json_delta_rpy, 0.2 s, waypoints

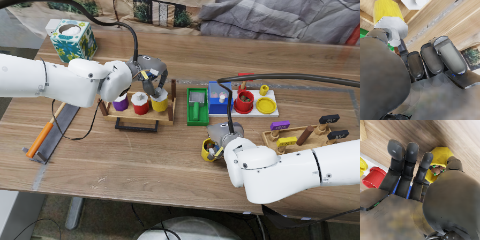R 480 -5 47, 2 44 -90, 100 -5 0, 49, tips -69 134 238, -69 198 237, -92 134 186, -105 129 162, -108 128 139. L 626 181 116, 4 8 -100, 100 -4 4, 14, tips -68 149 217, -67 175 217, -36 153 135, -15 153 131, 1 157 123. Camera 98 48 786, 54 7 -84, 12 -99 0

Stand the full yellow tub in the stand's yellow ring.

{"right": {"position": {"x": -1.6, "y": -0.9, "z": -1.3}, "rotation": {"roll": 0.0, "pitch": 0.3, "yaw": -0.2}, "grip": 0.02, "little": {"little_x": 0.1, "little_y": 0.0, "little_z": -0.2}}, "left": {"position": {"x": 1.0, "y": -1.5, "z": -1.2}, "rotation": {"roll": 0.0, "pitch": -0.2, "yaw": -0.2}, "grip": 0.00, "thumb": {"thumb_x": -0.1, "thumb_y": -0.2, "thumb_z": 0.1}, "index": {"index_x": 0.0, "index_y": 0.1, "index_z": 0.0}, "middle": {"middle_x": 0.0, "middle_y": 0.0, "middle_z": -0.1}}}
